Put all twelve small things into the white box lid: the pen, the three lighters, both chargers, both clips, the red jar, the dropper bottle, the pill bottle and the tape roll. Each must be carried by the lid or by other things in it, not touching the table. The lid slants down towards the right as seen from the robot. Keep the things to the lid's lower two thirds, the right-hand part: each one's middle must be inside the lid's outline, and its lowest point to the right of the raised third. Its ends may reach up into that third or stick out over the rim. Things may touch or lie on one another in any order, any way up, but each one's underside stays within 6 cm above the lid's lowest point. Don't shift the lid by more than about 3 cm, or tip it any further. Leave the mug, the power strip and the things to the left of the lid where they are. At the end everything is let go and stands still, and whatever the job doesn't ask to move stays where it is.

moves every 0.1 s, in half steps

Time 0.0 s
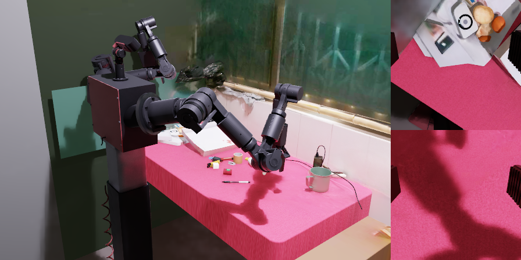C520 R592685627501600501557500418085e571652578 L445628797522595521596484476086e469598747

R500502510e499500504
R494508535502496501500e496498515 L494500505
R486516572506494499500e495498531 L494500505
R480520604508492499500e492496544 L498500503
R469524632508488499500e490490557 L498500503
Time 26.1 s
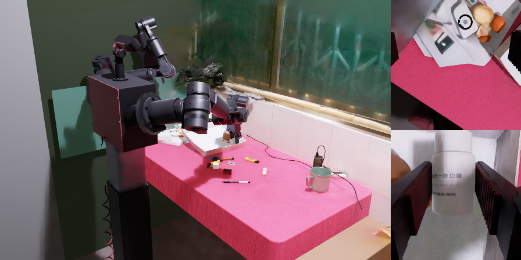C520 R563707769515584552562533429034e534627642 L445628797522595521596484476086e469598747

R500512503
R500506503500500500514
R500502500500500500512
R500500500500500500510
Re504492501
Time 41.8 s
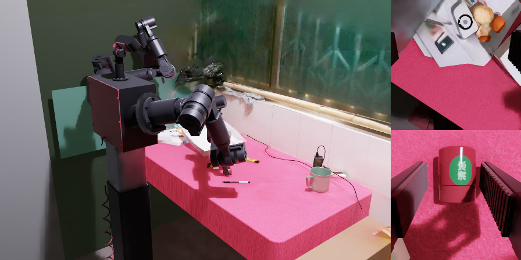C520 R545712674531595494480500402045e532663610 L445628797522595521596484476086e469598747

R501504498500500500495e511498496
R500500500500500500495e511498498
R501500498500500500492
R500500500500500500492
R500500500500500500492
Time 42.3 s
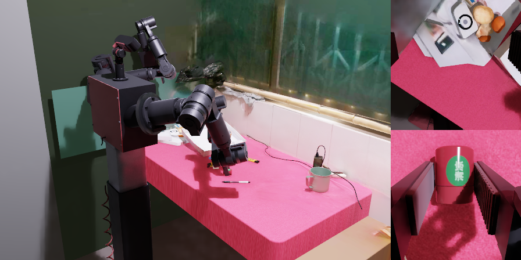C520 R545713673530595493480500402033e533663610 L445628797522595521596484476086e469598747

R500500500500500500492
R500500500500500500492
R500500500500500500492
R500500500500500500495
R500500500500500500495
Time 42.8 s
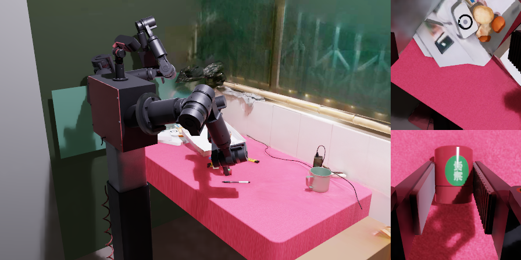C520 R545713673530595493480500402030e533663610 L445628797522595521596484476086e469598747

R500494500500500500506
R500488500
R500480500
R500474500
R500470503
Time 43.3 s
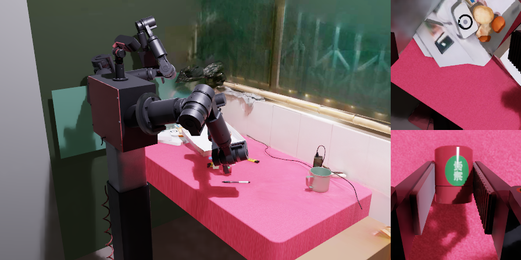C520 R545709673531595493480499402030e533662612 L445628797522595521596484476086e469598747

R500470503
R502482501e515490506
R500494500e512494501
hold
hold
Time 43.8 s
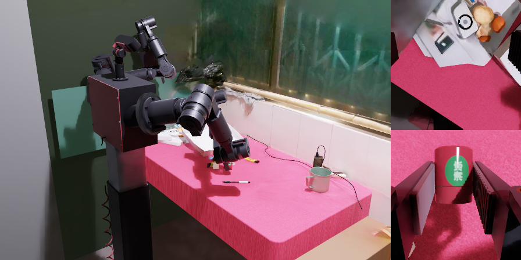C520 R546705673531595494480500402030e535660614 L445628797522595521596484476086e469598747

hold
R503500510500498500500e500498503
R504502535502492501500e502490514
R509502569503482502500e505480526
R512498598505474504500e507468538
R513496620508470503500e508458546
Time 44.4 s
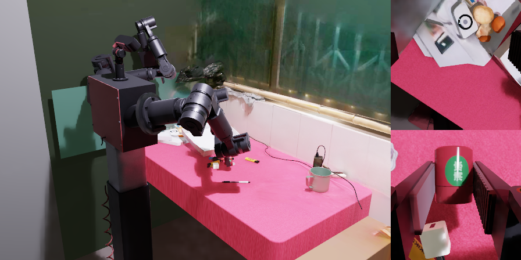C520 R547706686530595499492501400030e536656618 L445628797522595521596484476086e469598747

R513492640511466506500e508448553
R511490650511466506500e504440558
R509482656514466505500e502434561
R505478651514464505500e500430557
R503472644515466504500e498428553
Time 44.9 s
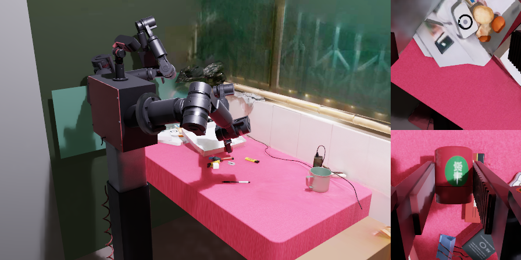C520 R550702728522596520530513405030e537639633 L445628797522595521596484476086e469598747

R501466633516472502500e495428546
R502462621517476500500e493432542
R502466601514480501500e493440532
R500470580513484500500e493448527
R500474557510488500500e495462516
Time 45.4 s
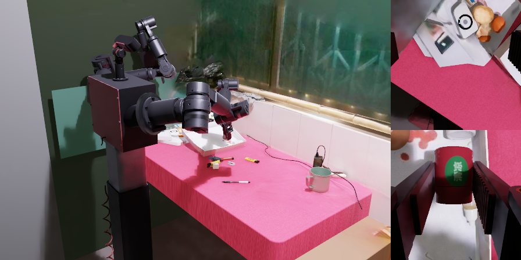C520 R550694755516592536548525416030e536625642 L445628797522595521596484476086e469598747

R501484533506492499500e497476510
R500492513e498490506
hold
hold
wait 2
R502512501
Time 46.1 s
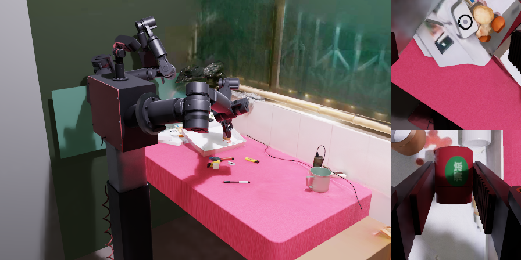C520 R550693758515591539550527418030e535622643 L445628797522595521596484476086e469598747

R502524504
R500516503
R500516503
R502524504
R501528506
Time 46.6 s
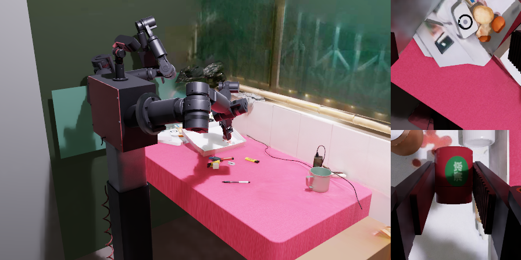C520 R550698759515591539550527418030e534622644 L445628797522595521596484476086e469598747

R501528506
R502528504
R502528504
R501528506
R501528506
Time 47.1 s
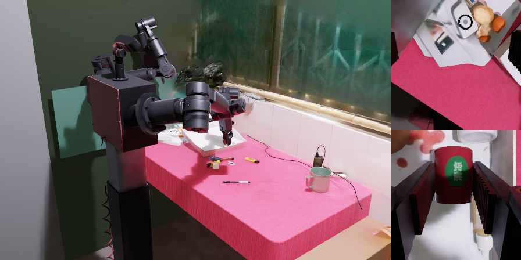C520 R551706760515591538550527418030e532621645 L445628797522595521596484476086e469598747

R502522504
R500516503e498482506
R500508503500500500514e499486504
R502500501500500500512
R500500500500500500509
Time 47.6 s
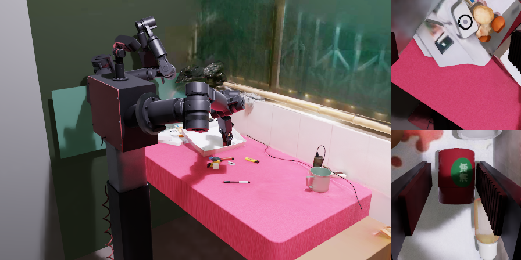C520 R550709761514591538550527418039e531619646 L445628797522595521596484476086e469598747

hold
hold
hold
hold
R498488496
R497478490
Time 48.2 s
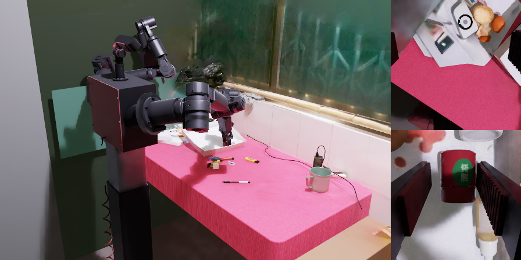C520 R550706761514591539551527418039e532620645 L445628797522595521596484476086e469598747

R498474489
R497474490500500500495
R497476488500500500495
R498486493500500500495
R499486494
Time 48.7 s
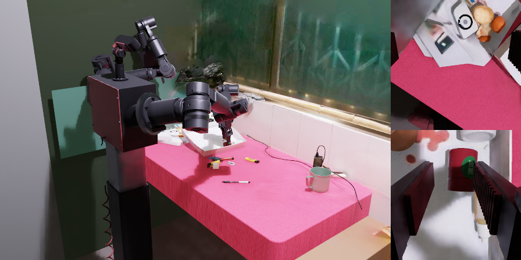C520 R549700759514591539551527418035e535623643 L445628797522595521596484476086e469598747

R497478490
R496474489
R497474490
R499486494
hold
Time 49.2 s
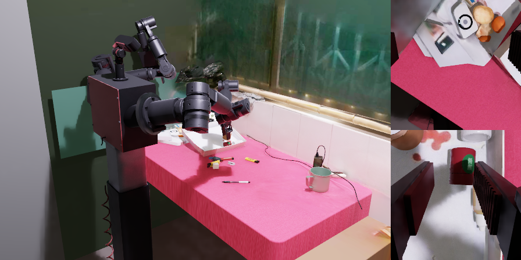C520 R549695757514591539551527418035e537624642 L445628797522595521596484476086e469598747

hold
hold
R500508477495506504500e504500498
R497524423478516513500e516494495
R495534366462526521500e528484493
R491526334454532525500e536482489
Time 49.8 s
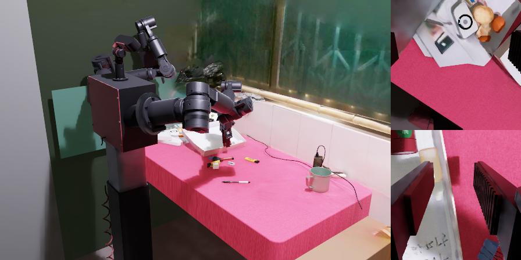C520 R547701736507598518535515407035e541623640 L445628797522595521596484476086e469598747

R494508344454530521500e534480491
R496498398470520513500e521484496
R498496459489508504500e511496496
R500498493
R500500500
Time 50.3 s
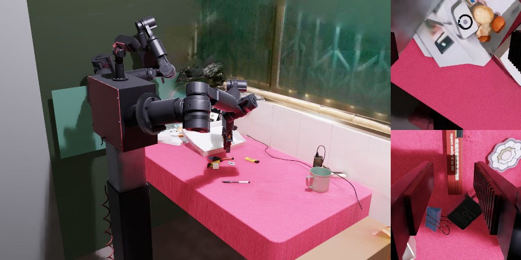C520 R546701719501600500522500403035e546621639 L445628797522595521596484476086e469598747

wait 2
R501512498
R501524498
R500530497
R500524497500498500500
R501524498
